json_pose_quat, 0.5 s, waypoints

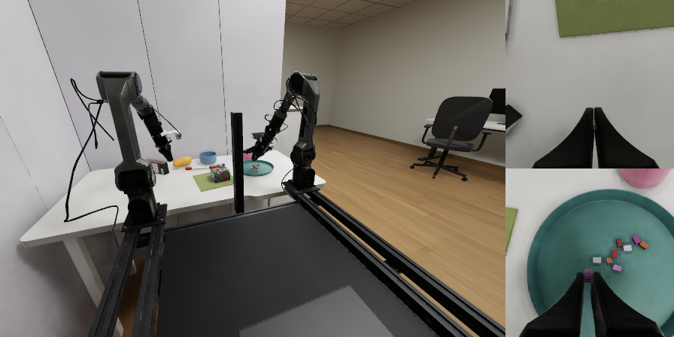R 307 -210 83, 54 21 -81, 25 -97 -8, 6. L 314 219 135, 0 -26 -97, -100 -5 2, 0. Camera -613 165 442, 85 -34 -39, -37 -93 0
{"right": {"position": [0.307, -0.210, 0.083], "rotation": [0.076, -0.946, -0.107, -0.295], "gripper": 0.006}, "left": {"position": [0.314, 0.219, 0.135], "rotation": [0.095, 0.721, -0.681, 0.088], "gripper": 0.000}}

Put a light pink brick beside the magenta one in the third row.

{"right": {"position": [0.278, -0.036, 0.110], "rotation": [-0.049, -0.882, -0.341, -0.322], "gripper": 0.003}, "left": {"rotation": [0.096, 0.720, -0.681, 0.088]}}
